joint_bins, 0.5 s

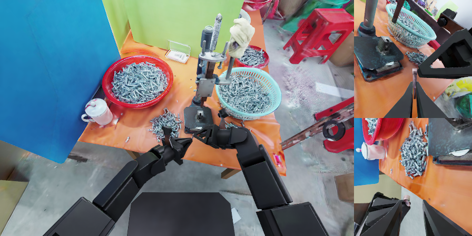R joints 3 6 10 -91 -56 -2 62, 455 -60 116, 30 74 -61, 3 -64 -77, 29. L joints -2 -12 -32 77 35 -24 -6, 442 -24 106, 57 -79 -24, -61 -60 52, 5. Torso joints 40. Base. Camera 217 24 674, 50 0 -87, 0 -100 0

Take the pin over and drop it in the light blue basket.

125 125 130 130 129 128 128 76 128 128 128 128 128 128 128 0 128 128 128 128
